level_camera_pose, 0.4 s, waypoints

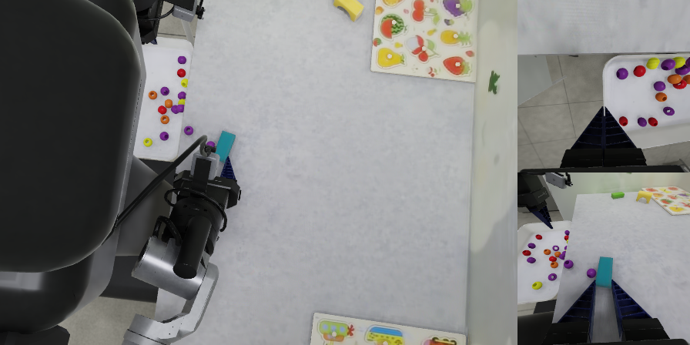R -78 907 189, 16 58 80, 98 1 -20, 30. L -226 949 461, 7 99 -13, -11 -13 -99, 2. Camera 923, 0 98 17, 100 0 0
R480727297516558580598501480030 L443737365507599487489487401002

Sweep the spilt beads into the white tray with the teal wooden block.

R473727304505557582600500494000 L444737365507599487489487401000
